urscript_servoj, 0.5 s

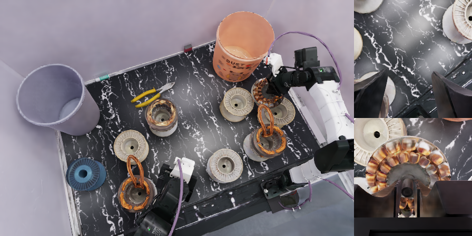R joints -15 98 91 -60 -26 -42, 377 -351 187, 46 32 -83, 55 -84 -2, 16. L joints -52 54 59 -51 -8 -7, 166 124 217, 54 -47 -70, -66 -75 -1, 65. Camera 122 145 1045, 29 -11 -95, -33 -94 0
servoj([-0.2545, 1.7059, 1.5836, -1.0516, -0.4500, -0.7285]) # right
rq_move(209) # right
servoj([-0.9005, 0.9409, 1.0239, -0.8889, -0.1311, -0.1288]) # left
rq_move(65) # left

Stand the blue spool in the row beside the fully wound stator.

rq_move(255) # right
servoj([-0.6018, 0.8727, 1.1132, -1.0579, 0.0334, 0.0304]) # left
rq_move(64) # left
